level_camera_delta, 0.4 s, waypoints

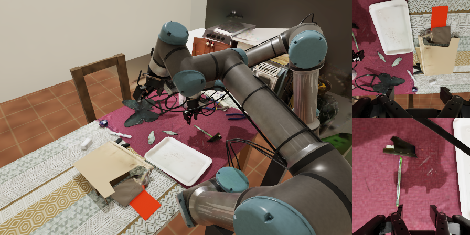R 92 790 945, 0 100 0, -69 0 -73, 54. L -103 460 678, -32 89 32, -73 -2 -68, 88. Camera 875, 0 63 78, 100 0 0

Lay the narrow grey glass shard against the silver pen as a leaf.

R370528485500474500500
